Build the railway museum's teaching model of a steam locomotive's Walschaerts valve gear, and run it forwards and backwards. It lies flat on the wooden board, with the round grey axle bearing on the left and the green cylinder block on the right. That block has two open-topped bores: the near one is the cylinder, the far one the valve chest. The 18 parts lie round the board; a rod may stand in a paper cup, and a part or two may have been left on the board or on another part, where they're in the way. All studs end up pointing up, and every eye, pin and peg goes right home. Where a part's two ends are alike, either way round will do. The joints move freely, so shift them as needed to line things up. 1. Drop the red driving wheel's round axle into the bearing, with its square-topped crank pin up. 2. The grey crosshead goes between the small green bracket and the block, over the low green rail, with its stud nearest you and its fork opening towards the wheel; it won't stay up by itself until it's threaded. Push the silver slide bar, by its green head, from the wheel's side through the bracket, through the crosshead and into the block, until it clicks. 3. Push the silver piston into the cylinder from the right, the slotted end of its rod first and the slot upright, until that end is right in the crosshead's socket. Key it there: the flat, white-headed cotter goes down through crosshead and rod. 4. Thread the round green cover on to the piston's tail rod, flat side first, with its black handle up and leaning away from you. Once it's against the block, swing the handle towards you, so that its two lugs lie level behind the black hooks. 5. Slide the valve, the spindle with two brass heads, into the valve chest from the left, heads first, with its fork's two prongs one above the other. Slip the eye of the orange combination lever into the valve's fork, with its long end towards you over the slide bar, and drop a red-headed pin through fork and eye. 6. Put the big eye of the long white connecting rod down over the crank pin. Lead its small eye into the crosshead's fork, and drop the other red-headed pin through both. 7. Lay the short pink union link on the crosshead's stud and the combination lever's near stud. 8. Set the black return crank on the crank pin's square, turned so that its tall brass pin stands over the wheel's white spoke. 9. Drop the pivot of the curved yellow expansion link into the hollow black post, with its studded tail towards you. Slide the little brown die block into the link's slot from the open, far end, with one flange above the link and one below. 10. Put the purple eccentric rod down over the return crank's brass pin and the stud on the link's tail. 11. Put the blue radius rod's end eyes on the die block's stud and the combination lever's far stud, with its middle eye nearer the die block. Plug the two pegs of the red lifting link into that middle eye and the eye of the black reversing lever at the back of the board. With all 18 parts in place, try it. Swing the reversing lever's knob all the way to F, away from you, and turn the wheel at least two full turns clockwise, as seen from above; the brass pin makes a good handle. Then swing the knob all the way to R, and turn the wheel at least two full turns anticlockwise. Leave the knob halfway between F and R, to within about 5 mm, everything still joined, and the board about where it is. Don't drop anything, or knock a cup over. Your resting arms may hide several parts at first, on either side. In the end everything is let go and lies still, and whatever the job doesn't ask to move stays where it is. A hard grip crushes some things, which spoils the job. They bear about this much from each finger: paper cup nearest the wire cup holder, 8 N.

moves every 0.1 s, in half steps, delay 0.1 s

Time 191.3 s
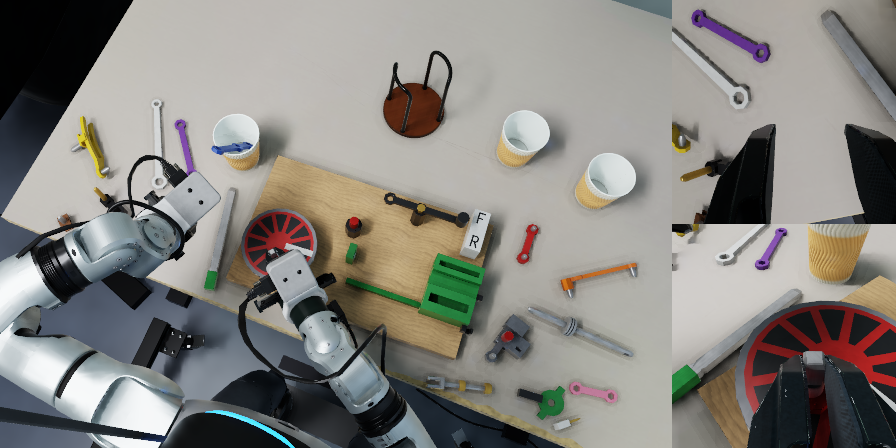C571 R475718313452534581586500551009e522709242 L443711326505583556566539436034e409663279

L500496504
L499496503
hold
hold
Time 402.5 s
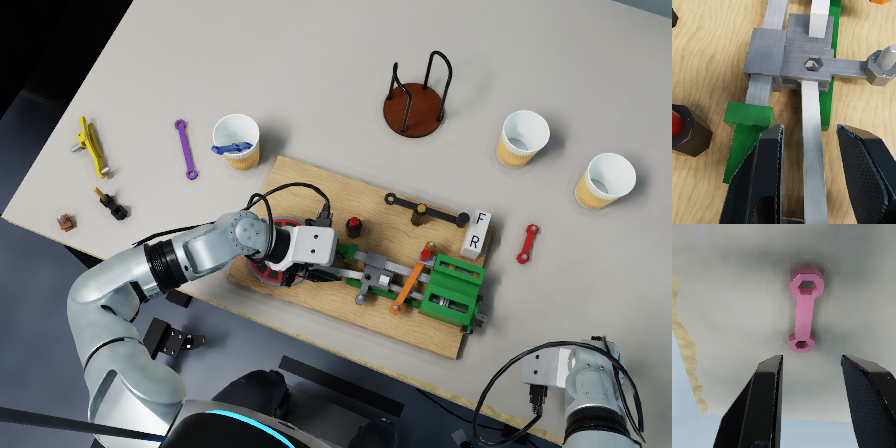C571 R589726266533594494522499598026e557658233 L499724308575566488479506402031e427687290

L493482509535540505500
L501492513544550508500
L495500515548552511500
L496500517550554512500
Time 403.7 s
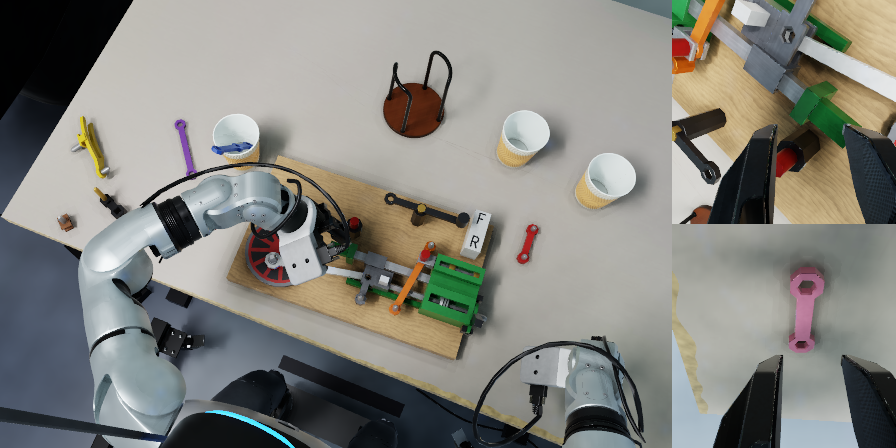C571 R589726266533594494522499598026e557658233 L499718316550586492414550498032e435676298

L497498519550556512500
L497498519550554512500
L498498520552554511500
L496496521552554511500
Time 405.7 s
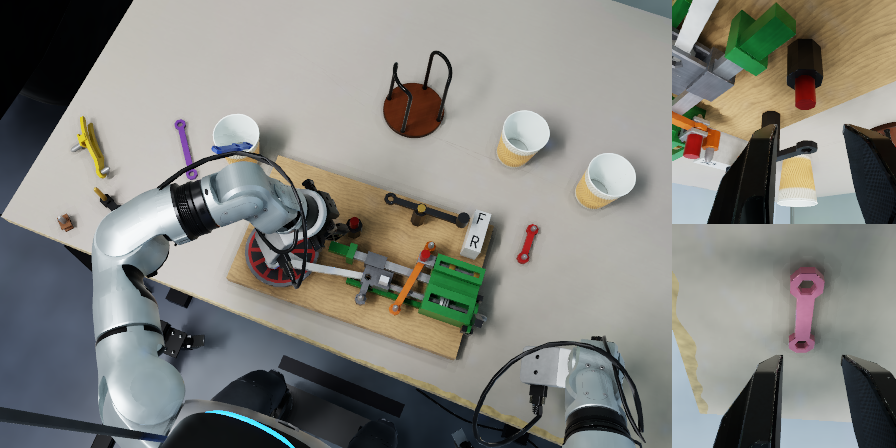C571 R589726266533594494522499598026e557658233 L500715324544587522454500589032e440670301

hold
hold
L510514502500502500493
L518526506499504503493
L521532509
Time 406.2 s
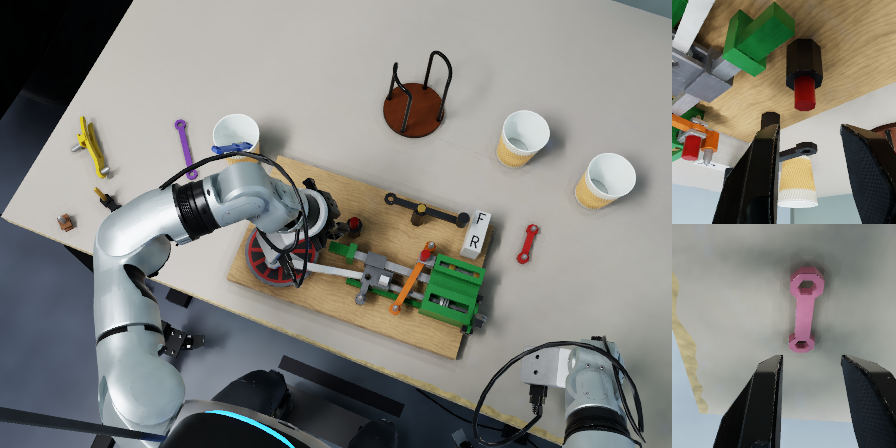C571 R589726266533594494522499598026e557658233 L502717324545587521456501590026e441670301

L511522506
L508518508
L508518503
L510520502500502500500
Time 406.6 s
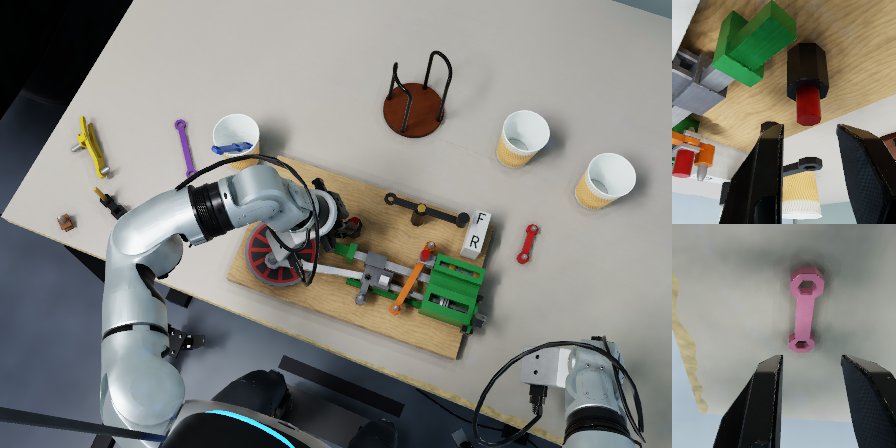C571 R589726266533594494522499598026e557658233 L504720325544587521456500590026e444672302

L508518503
L505516502
L504516500
L504518500
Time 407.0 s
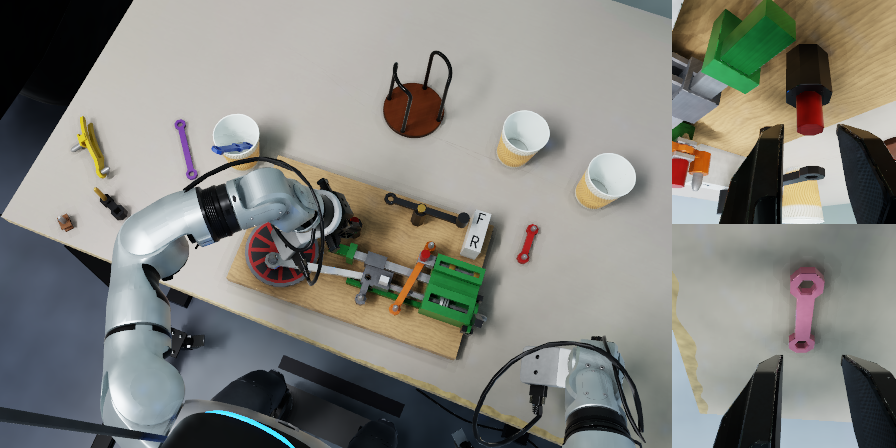C571 R589726266533594494522499598026e557658233 L505722326544587521457500590026e446672302

L504518500e507494501
L502514499501500502494e505492502
L500508496498500501494
L502504495
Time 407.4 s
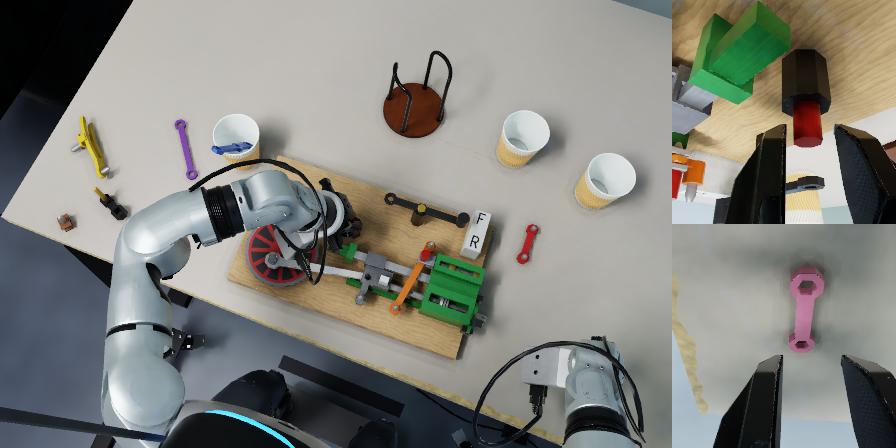C571 R589726266533594494522499598026e557658233 L506724326544587522457499590020e446672302

L501500497
hold
L501500497
L501500497500502500479
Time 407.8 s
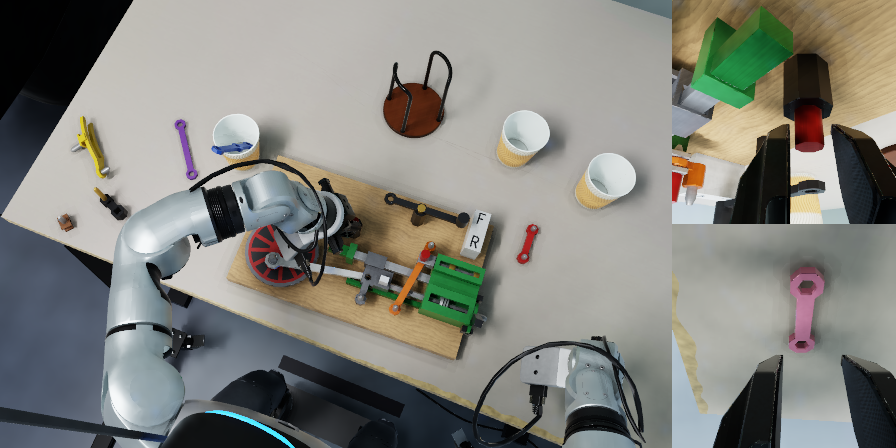C571 R589726266533594494522499598026e557658233 L505724326544587522456499590020e446672302

L501500497500500500479
L502500499500500500488
L500500500500500500488
L500500500500500500488
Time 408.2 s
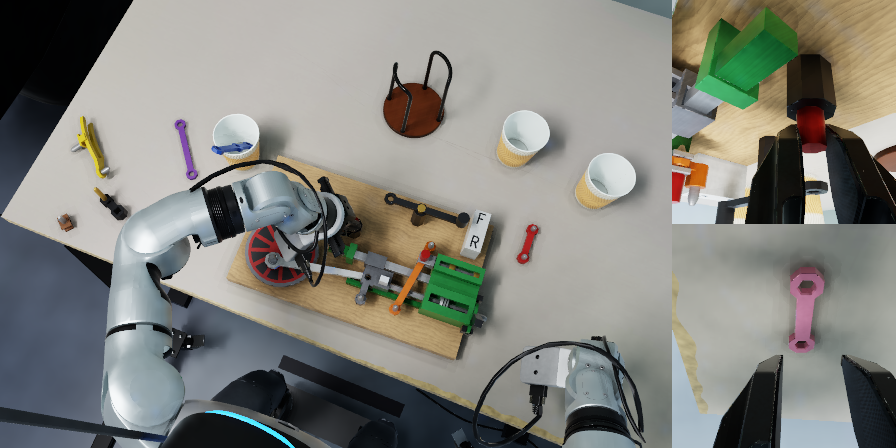C571 R589726266533594494522499598026e557658233 L506724326544587521457500590012e446672302

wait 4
L500490500
L498478501
L500468500
L500466500
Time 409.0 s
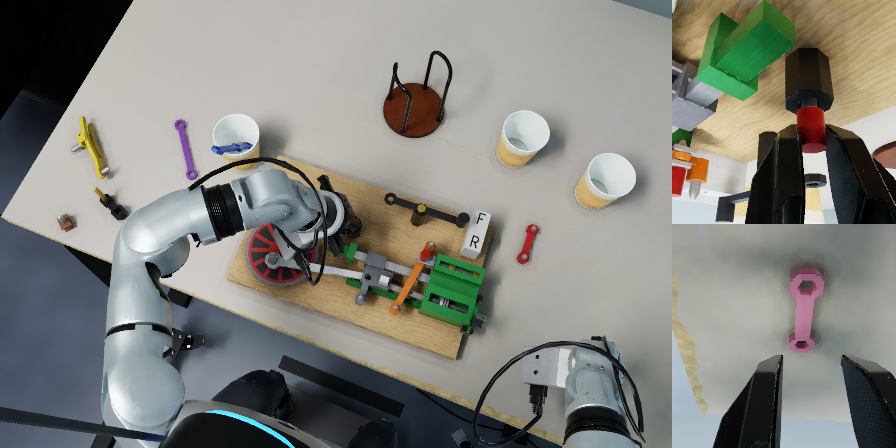C571 R589726266533594494522499598026e557658233 L506722326544587521457499590012e446670302

L501462493
L504458488
L510460461
L514466440
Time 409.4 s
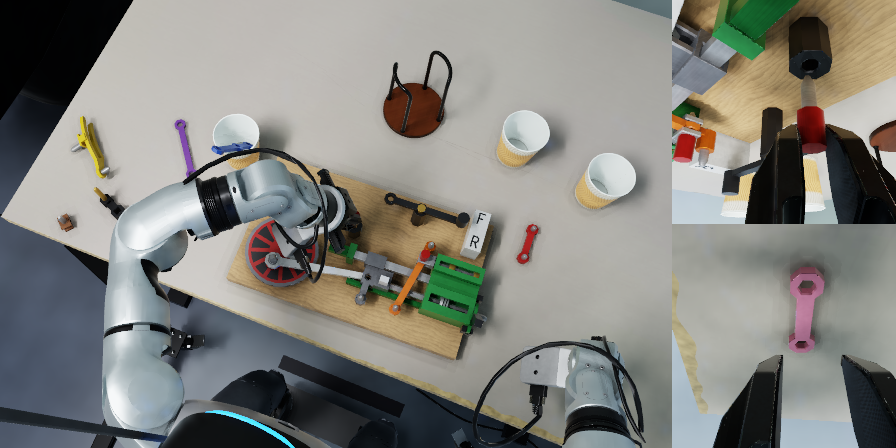C571 R589726266533594494522499598026e557658233 L506715324543587523456498590012e446668303

L518470428497500497490
L511482448
L510500457
L509512464
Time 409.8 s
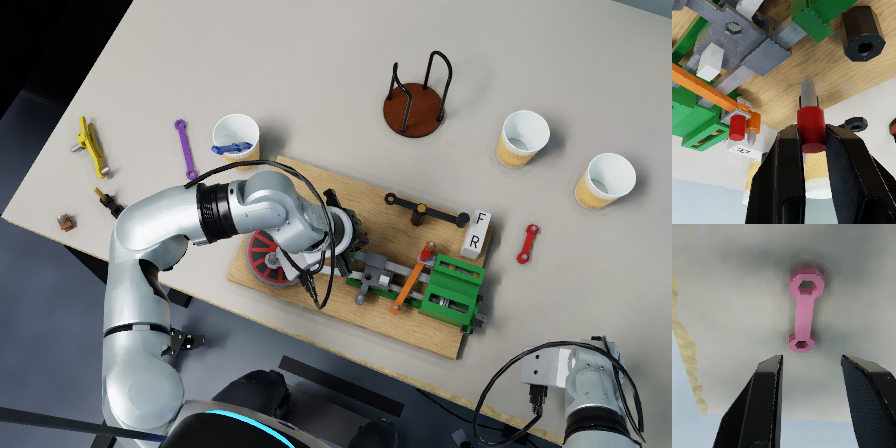C571 R589726266533594494522499598026e557658233 L509712314544587522456499590012e446668302

L509518464
L507518469
L504516474
L503514477
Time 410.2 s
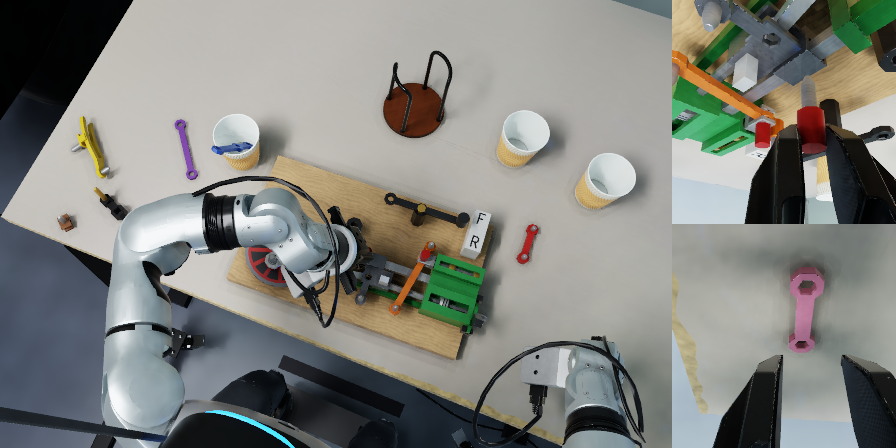C571 R589726266533594494522499598026e557658233 L510713310545587522457499590012e446670302

L502514480
L502514480
L503512481
L501512482
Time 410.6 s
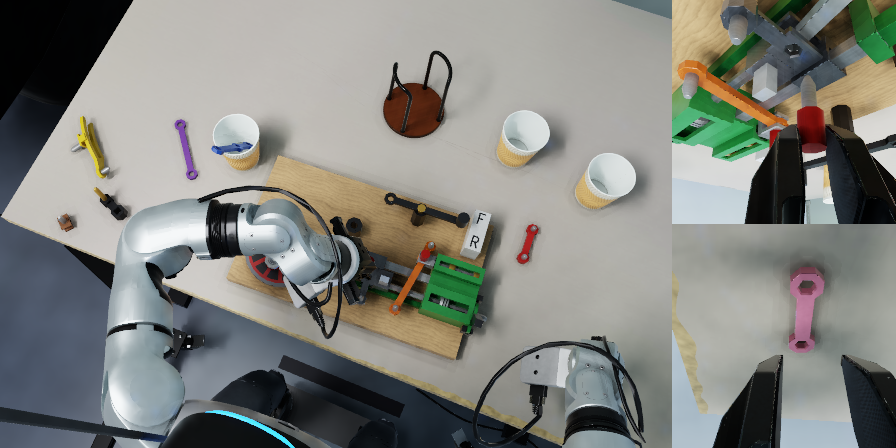C571 R589726266533594494522499598026e557658233 L511715307545587522456499590012e447672302

L499510487
L499508492
L500506494
L498506494
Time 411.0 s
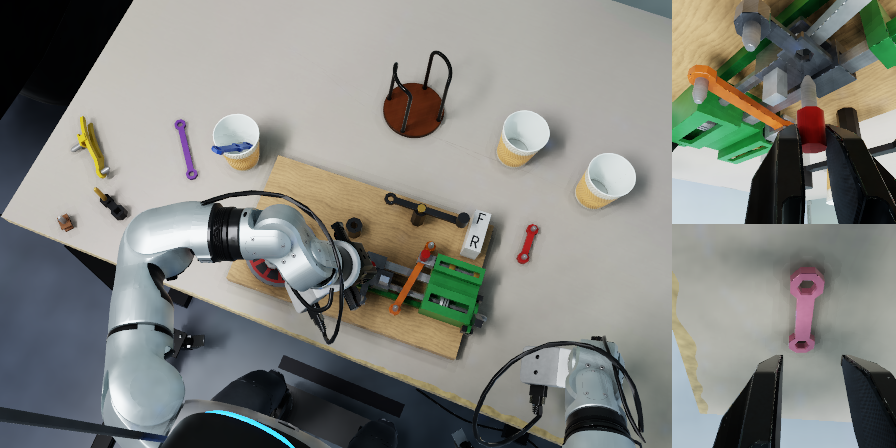C571 R589726266533594494522499598026e557658233 L511715306545587522456499590012e447673302

L498506494
L498506494
L498504496
hold
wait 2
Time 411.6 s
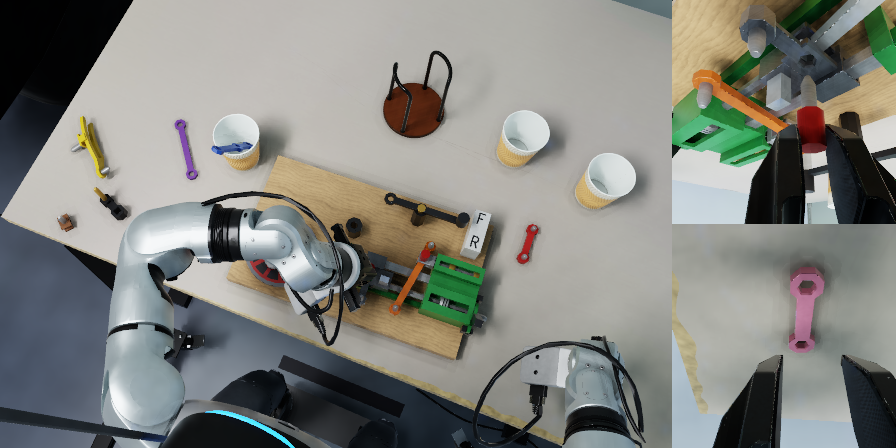C571 R589726266533594494522499598026e557658233 L511716305544587521456500590012e447673302

hold
L501506502
L499512503
L500510504
L500504506
L500502504
L500500504
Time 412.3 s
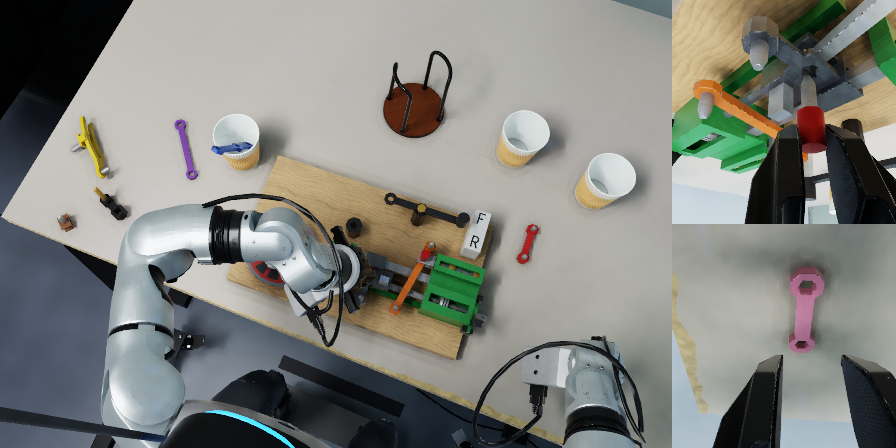C571 R589726266533594494522499598026e557658233 L511718305544587521456501590012e447674302

hold
hold
L500500504
hold
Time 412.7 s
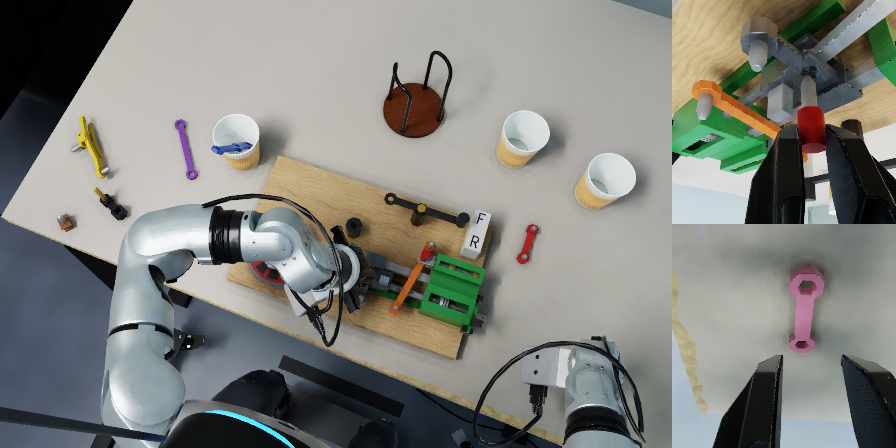C571 R589726266533594494522499598026e557658233 L511718306544587521456501590012e447674302

hold
hold
hold
L500502500502500504490
L500506500
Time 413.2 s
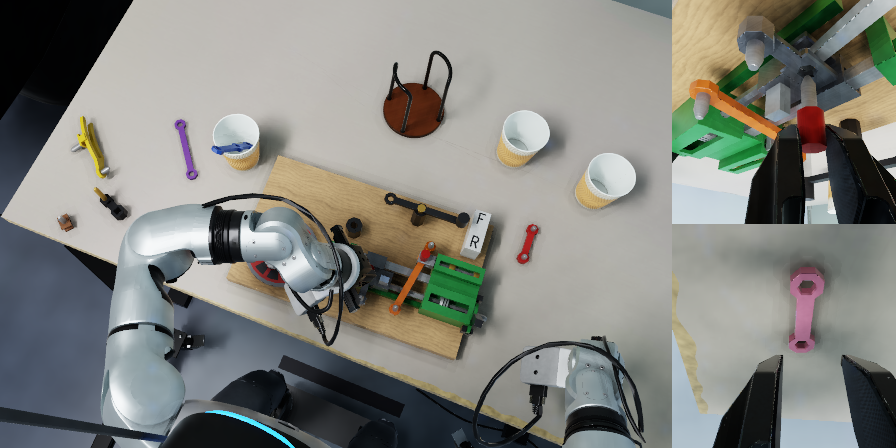C571 R589726266533594494522499598026e557658233 L511718306544587521456500590012e447674302

L500508500
L502508499
L501510497
L501510497
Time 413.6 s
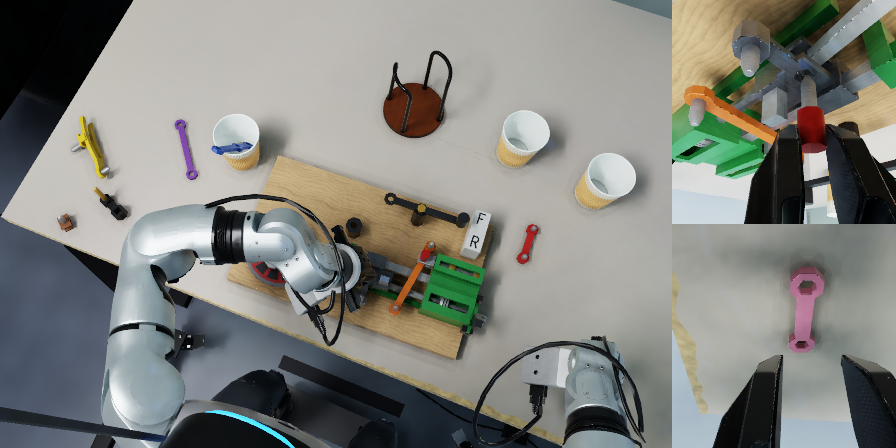C571 R589726266533594494522499598026e557658233 L510719306543588522456499590012e447674301

L501510497
L501510497
L501512497
L501512497
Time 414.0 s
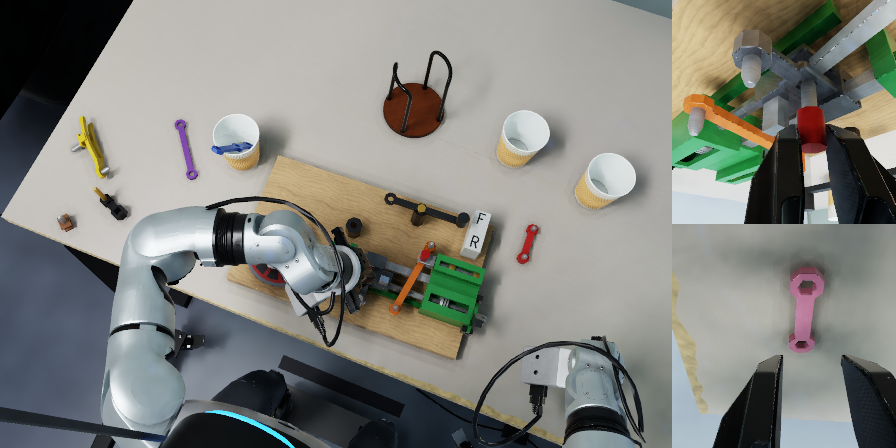C571 R589726266533594494522499598026e557658233 L511720306543588522457499590012e447675301

L500512500
L500512500
L500514500
L499518498
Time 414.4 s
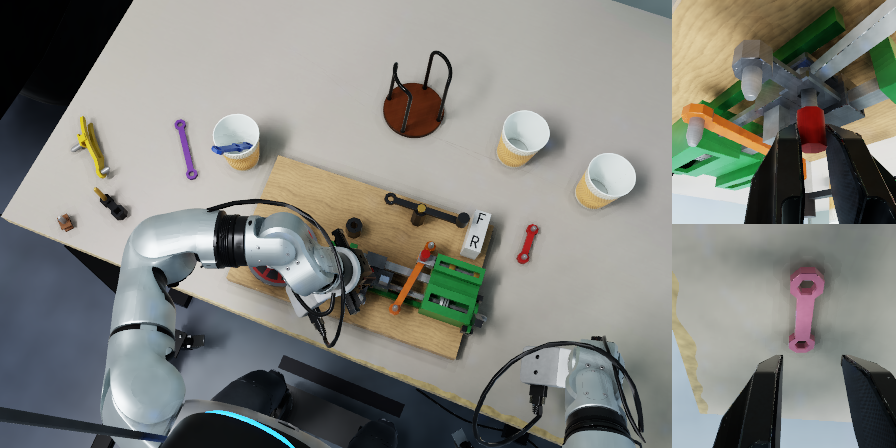C571 R589726266533594494522499598026e557658233 L511723306543588522456499590012e447676301

L500514500
L502510499
L502510499
L501508497
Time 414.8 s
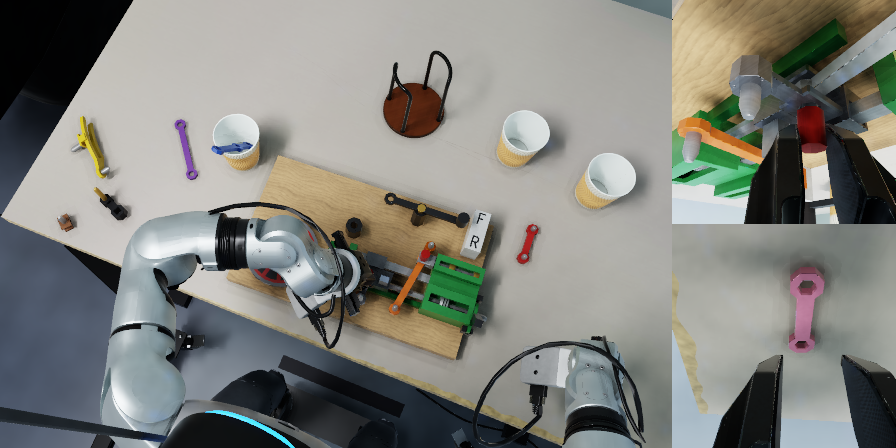C571 R589726266533594494522499598026e557658233 L511724306543588522457499590012e447677301

L499504498
hold
hold
hold
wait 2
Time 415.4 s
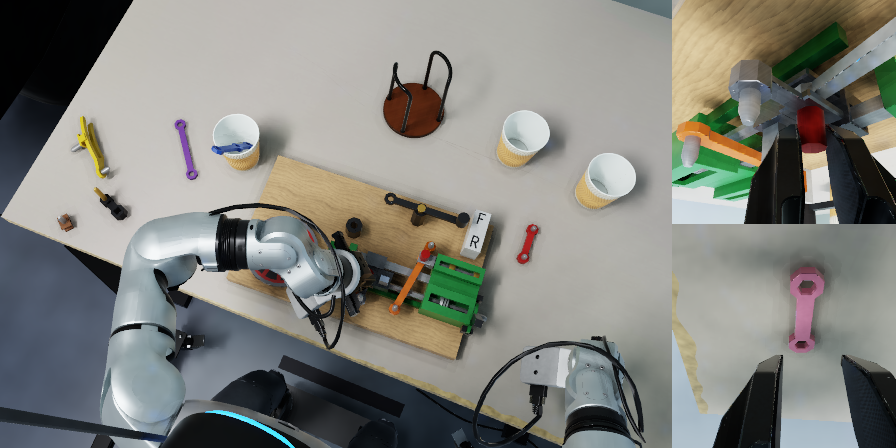C571 R589726266533594494522499598026e557659233 L511724306543588522456499590012e447677301

R508520499 L501502497500502500516
R516542496 L500502500500502500516
R520548496 L493488499501500502512
R521540498 L488470496
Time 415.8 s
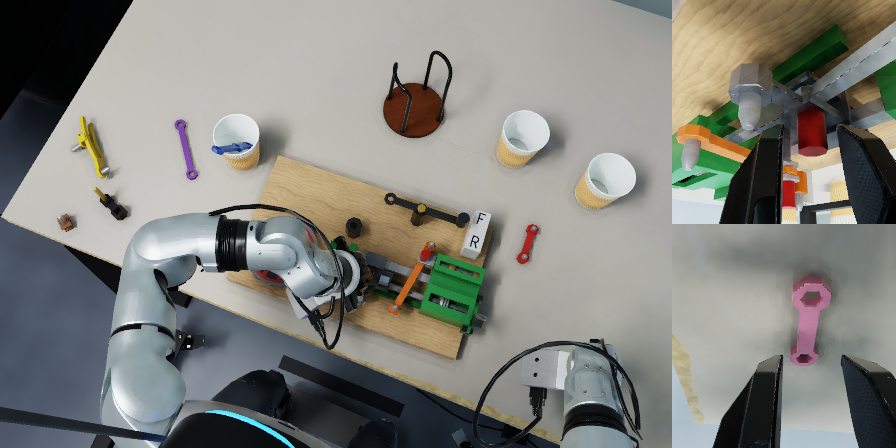C571 R591732266533594493521499598026e557661235 L510725306543588523456498590027e446677301

R516528498 L475454493494494500513
R514522496 L469446493487490499513
R508512499500502500491 L464462502470480500507
R506504498500502500491 L464478508457474501500
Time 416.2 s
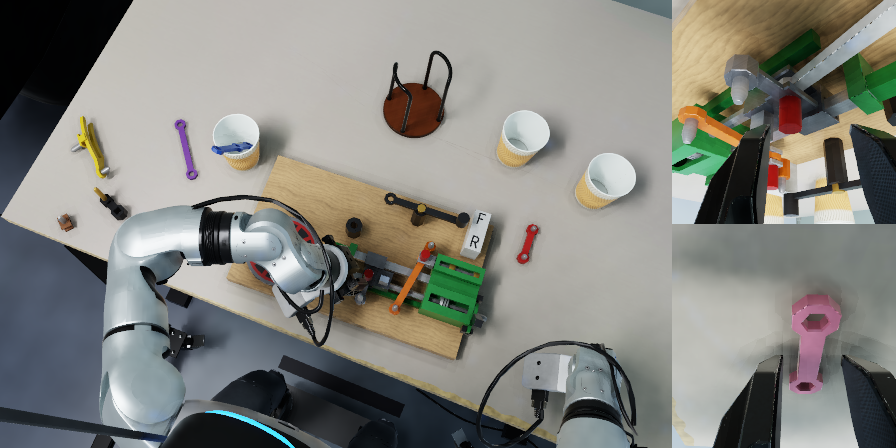C571 R593736266533594494521499598023e557665237 L504718306539590519450503587039e442673301

R504500498500500500478 L458492520446466501500
R501500497500500500482 L454492526442460500500
R501500497500500500493 L456490525442454496500
R501500497500500500493 L457488522444450491500
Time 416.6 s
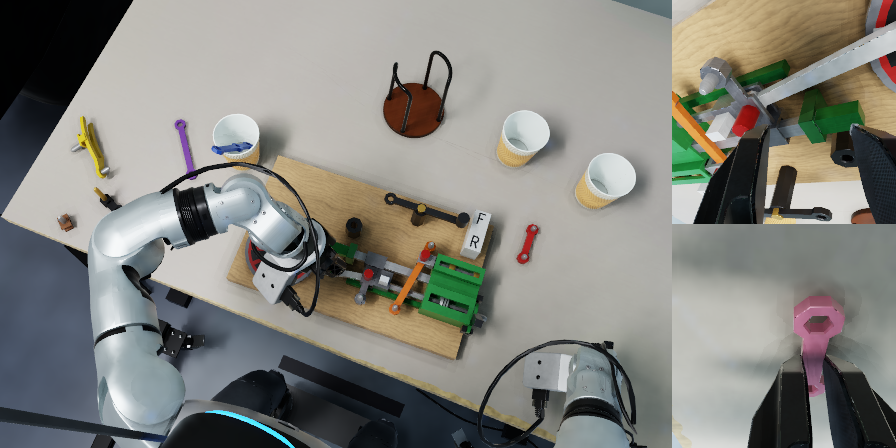C571 R593736266533594494521499598009e557665237 L494718311536593496428530563039e436670300

R501500497500500500493 L459488517452446483500
L460488514458442476500
L470482512468438470500
L479474513475436465500
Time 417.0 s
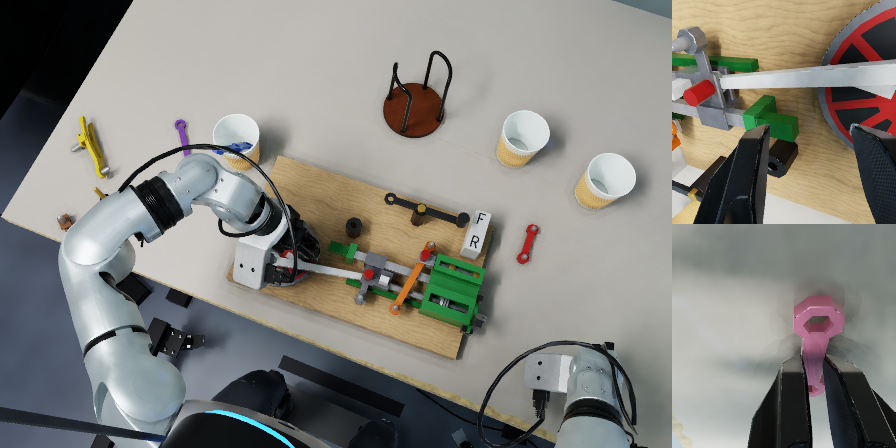C571 R593736265534594494521499598009e557665237 L485719313546588489417547528039e428669296

L486470512483436464500
L488468512488436462500
L488468514491434463500
L488468514491434463500
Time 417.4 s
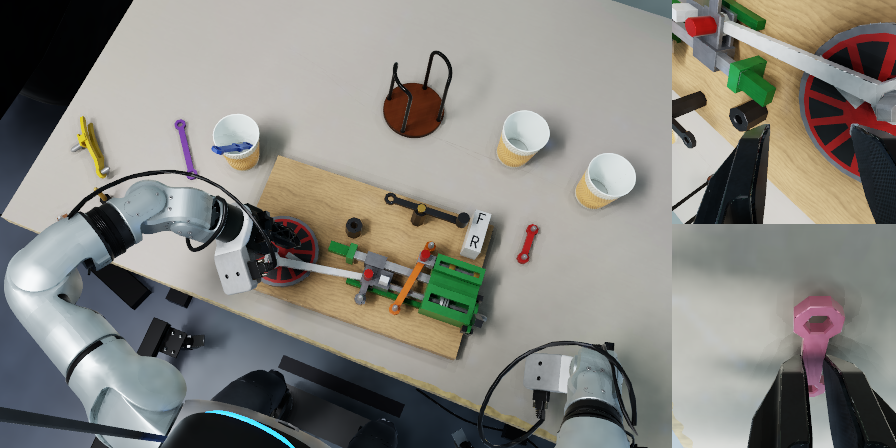C571 R593736265534594494521499598009e557665237 L480717314563577503423563489039e416666288

L487470516491434463500
L483474516491434463500
L481476517492432464500
L476480516490432465500
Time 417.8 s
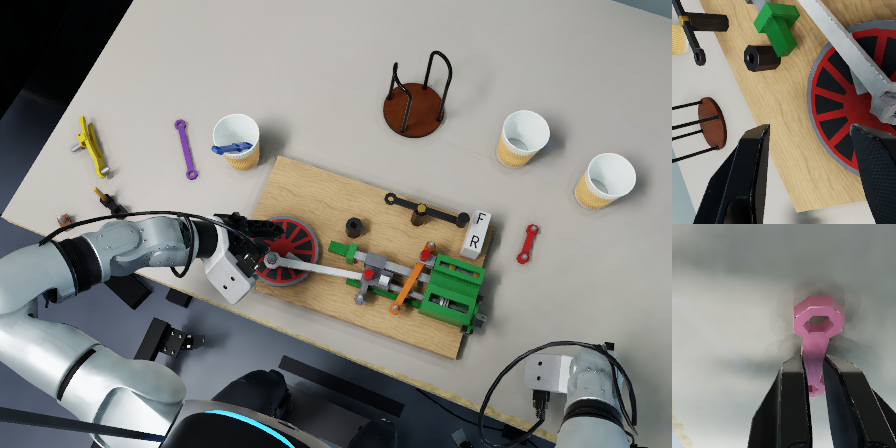C571 R593736265534594494521499598009e557665237 L476713317572564527449575458039e411660281

L473488513488432466500
L468494511487432469500
L465498510485432469500
L463500509486430471500
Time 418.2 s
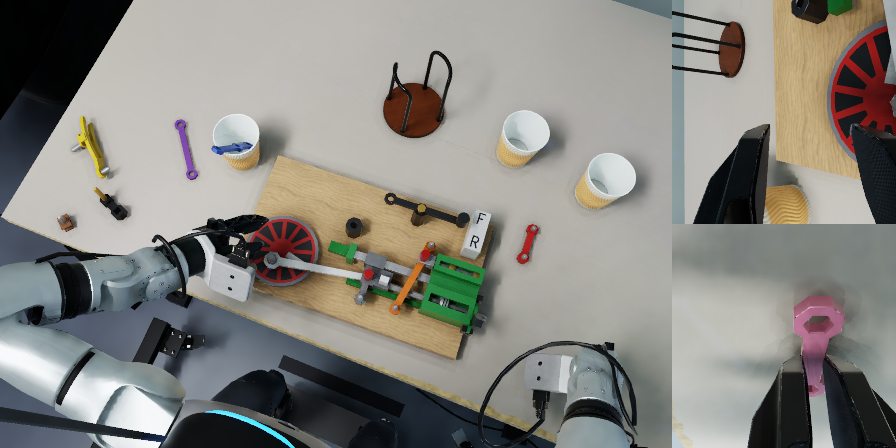C571 R593736265534594494521499598009e557665237 L471711319567551555492578438039e409658278

L460504508486430471500
L459504506484432472500
L458506504483432470500
L458506504483432470500
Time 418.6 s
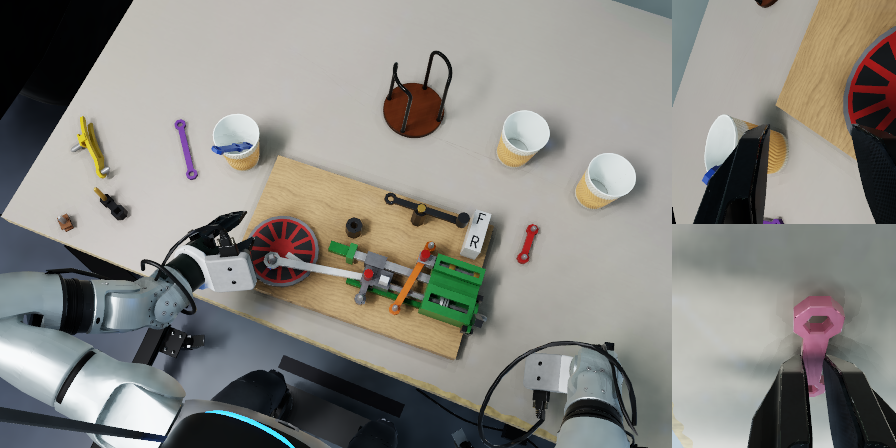C571 R593736265533594494521499598009e557665237 L465711321551545573528572436039e409660278

L458506504484432472500
L458502504486432471500e497542497
L457502505488432470500e498544494
L454496508492432471500
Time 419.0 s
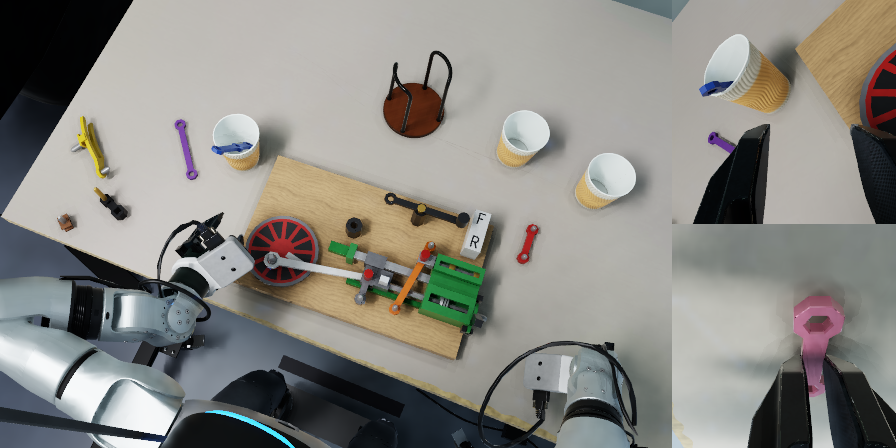C571 R593736265533594494521499598009e557665237 L458712322523546586569555452039e409668279

L451490512497434471500
L446496510496432469500
L437498509500432470500
L431498511505430470500
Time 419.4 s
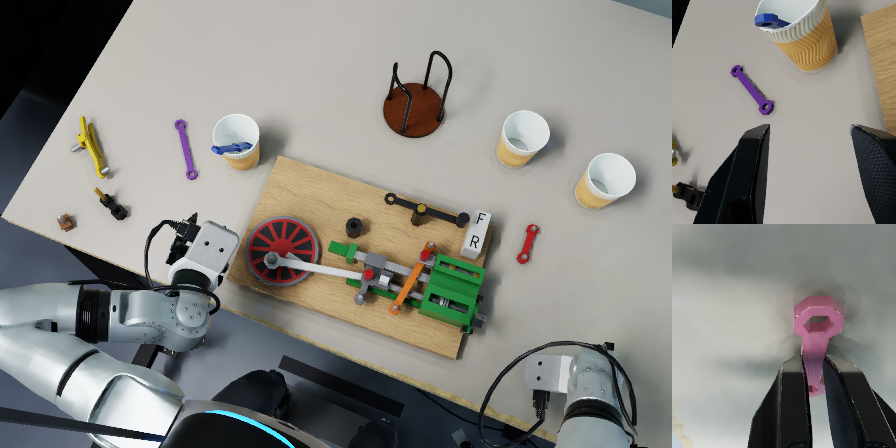C571 R593736265533594494521499598009e557665237 L450712323499546589589541480039e409673278

L425500512507430471500
L421502513511430469500
L418512512512430471500e506592437
L419518514514430472500e524620423
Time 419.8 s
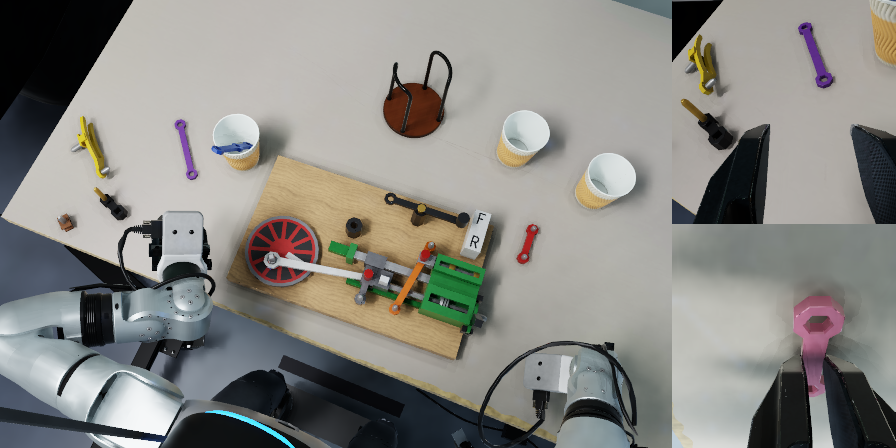C571 R593736265533594494521499598009e557665237 L438715324471548583595523520039e411681273

L412528522519428479500
L404532529522430486500
L408566519518432482500
L414580516517432478500
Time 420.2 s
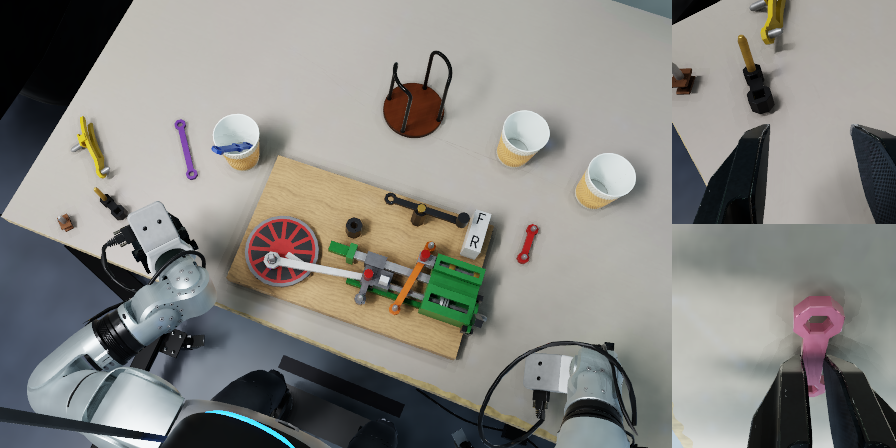C571 R593736265533594494521499598009e557665237 L422726327443549566576504564039e418698264

L441552509512456488500e542536491
L467518505508480499500e522518495
L486494504504496505500
L494494502
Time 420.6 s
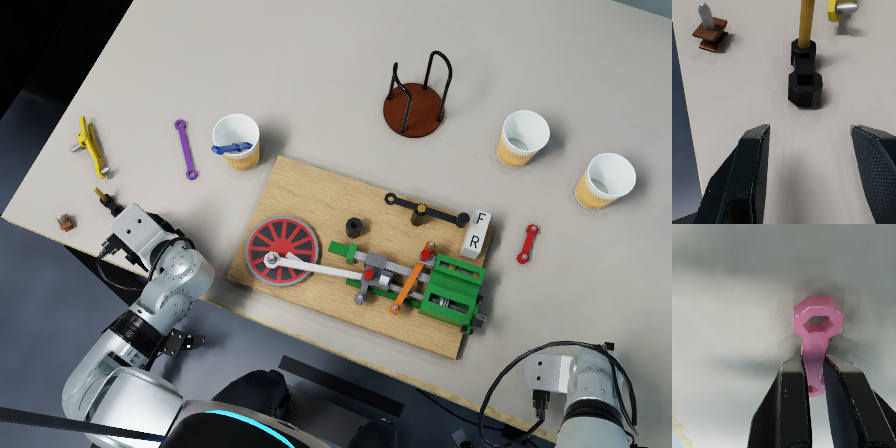C571 R593736265533594494521499598009e557665237 L417732328436549558566498575039e422702263

L496494502
L498494501
L500496500
L500496500
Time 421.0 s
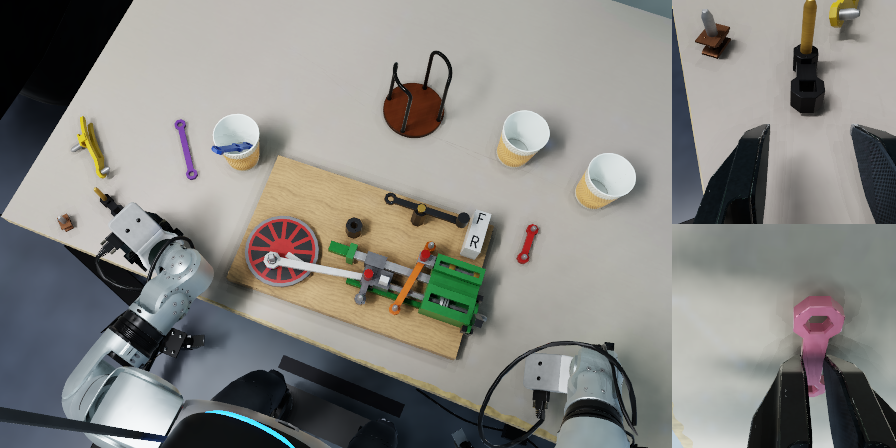C571 R593736265533594494521499598009e557665237 L417731328435548559567499575039e422702263

hold
hold
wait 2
R498480501
R496460502
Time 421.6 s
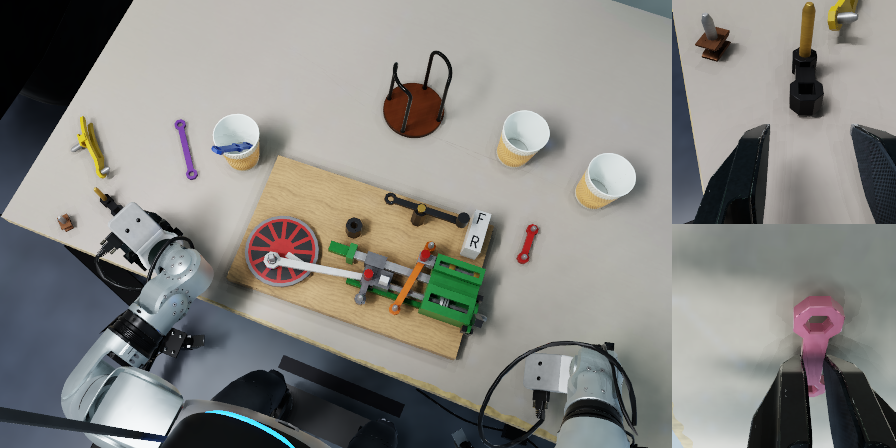C571 R593735266533594494521498598009e557663236 L417731328435548559567499575039e422702263

R472434512513506501492
R449422517524510501493
R421416529536514504492
R406416539543514504492
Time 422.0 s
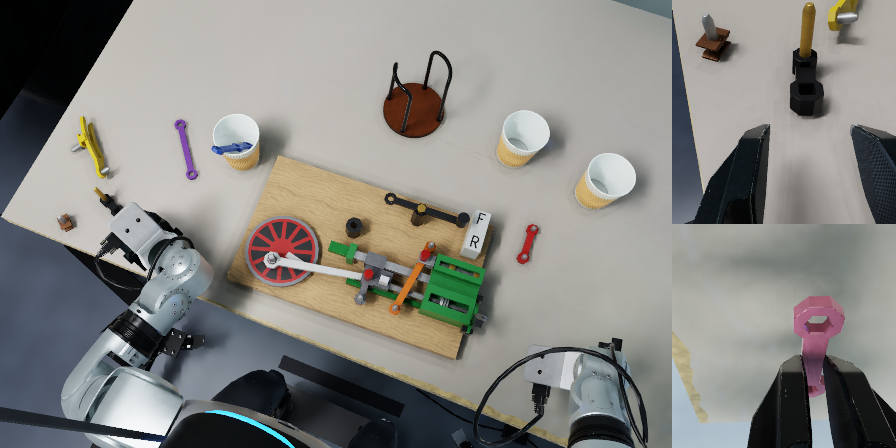C571 R587721268533594505528486595009e557657229 L417731328435548559567499575039e422702263

R392432547550518505492
R383448551552520506492
R378472551552522505492
R379484548549524503492
